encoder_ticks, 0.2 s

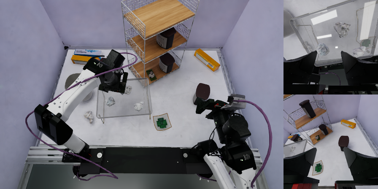R joints 14 11 40 -35 14 17, 182 -293 287, 100 2 -9, -1 -96 -27, 91. L joints -32 90 91 -69 -7 -21, 279 137 214, 37 -6 -93, -18 -98 -1, 73. Camera -156 -10 940, 49 2 -87, 0 -100 -2
2210,2171,2505,1645,2202,2239,91,1678,3070,3079,1265,1970,1806,73

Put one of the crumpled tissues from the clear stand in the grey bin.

2210,2171,2505,1645,2202,2239,91,1585,3094,3115,1234,1930,1708,74
